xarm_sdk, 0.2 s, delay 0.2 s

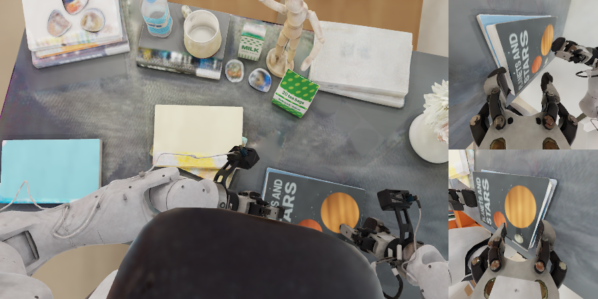R 216 -281 55, 29 53 -80, 17 -85 -50, 65. L 220 -86 67, 7 -77 -64, -10 -64 76, 66. Camera 185 7 1025, 15 3 -99, 19 -98 0
right.set_servo_cartesian([215.8, -281.3, 54.9, -147.9, -19.8, -0.5])
right.set_gripper_position(461)
left.set_servo_cartesian([220.3, -86.0, 67.0, 129.9, -6.8, -0.6])
left.set_gripper_position(467)

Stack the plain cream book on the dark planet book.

right.set_servo_cartesian([220.3, -257.3, 80.0, -147.8, -18.5, 0.3])
right.set_gripper_position(505)
left.set_servo_cartesian([223.5, -55.7, 74.2, 130.2, -6.7, 0.3])
left.set_gripper_position(505)
